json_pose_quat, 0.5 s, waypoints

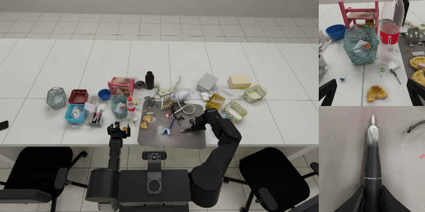R 482 -295 14, -9 50 -86, 99 16 -1, 24. L 444 228 141, 94 -1 -35, -2 -100 -3, 99. Camera -140 4 1212, 57 -3 -82, -2 -100 3
{"right": {"position": [0.482, -0.295, 0.014], "rotation": [0.203, -0.626, -0.735, -0.167], "gripper": 0.024}, "left": {"position": [0.444, 0.228, 0.141], "rotation": [0.006, -0.820, 0.017, -0.572], "gripper": 0.099}}

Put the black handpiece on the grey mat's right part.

{"right": {"position": [0.482, -0.295, 0.016], "rotation": [0.203, -0.625, -0.734, -0.170], "gripper": 0.046}, "left": {"position": [0.458, 0.223, 0.127], "rotation": [-0.009, -0.846, 0.038, -0.531], "gripper": 0.056}}
